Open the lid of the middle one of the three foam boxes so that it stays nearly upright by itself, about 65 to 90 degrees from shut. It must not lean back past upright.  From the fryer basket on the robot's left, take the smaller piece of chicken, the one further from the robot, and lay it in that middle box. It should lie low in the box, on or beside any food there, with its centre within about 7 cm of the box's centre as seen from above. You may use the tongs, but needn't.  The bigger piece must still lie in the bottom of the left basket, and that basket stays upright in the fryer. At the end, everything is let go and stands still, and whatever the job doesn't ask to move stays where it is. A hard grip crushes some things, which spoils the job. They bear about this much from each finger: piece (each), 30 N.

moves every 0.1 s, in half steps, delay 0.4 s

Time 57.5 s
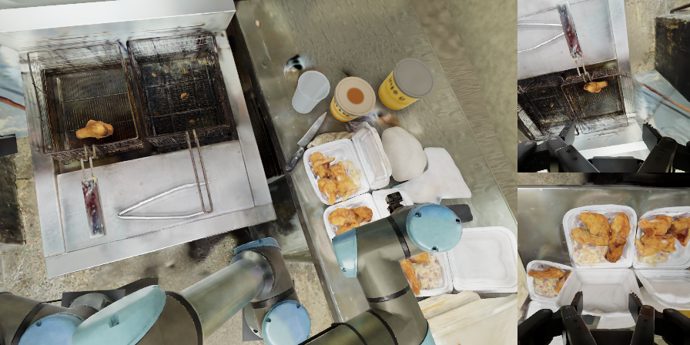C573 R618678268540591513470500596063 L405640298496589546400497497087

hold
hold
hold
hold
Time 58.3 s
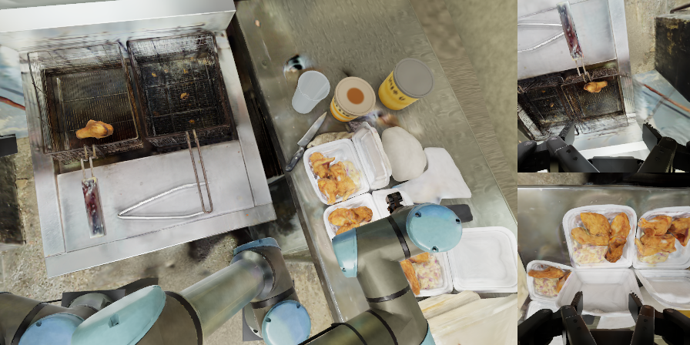C573 R618678268540591513470500596063 L405640298496589546400497497087

done
